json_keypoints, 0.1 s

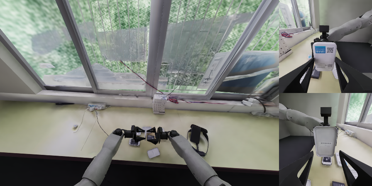R 498 -10 158, -1 100 1, 100 1 -1, 73. L 496 27 179, -2 -100 -4, -100 2 1, 59. Base. Camera 156 59 905, 77 1 -64, 0 -100 0
{"right": {"points": [499.1, -129.7, 157.2, 451.9, -9.9, 158.3, 545.1, -9.4, 157.7]}, "left": {"points": [498.5, 146.5, 184.6, 456.3, 27.5, 179.6, 535.6, 25.8, 178.9]}, "base": [0.0, 0.0, 0.000]}

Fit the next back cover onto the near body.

{"right": {"points": [502.2, -161.2, 158.7, 448.5, -40.7, 158.2, 558.2, -41.8, 157.9]}, "left": {"points": [502.6, 163.9, 193.0, 465.3, 45.2, 178.3, 537.6, 44.5, 177.9]}}
